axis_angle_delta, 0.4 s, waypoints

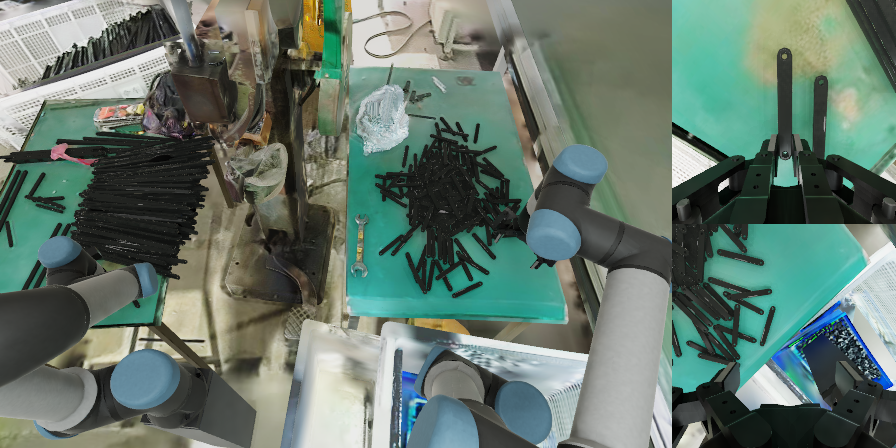R 318 -386 313, -3 -1 -100, -66 -75 2, 85. L 223 618 35, 0 0 -100, 70 -71 0, 12. Camera -148 -15 1101, 54 4 -84, 9 -100 1

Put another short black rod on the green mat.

left position: -0.1 0.1 -0.9; gripper: 2.6
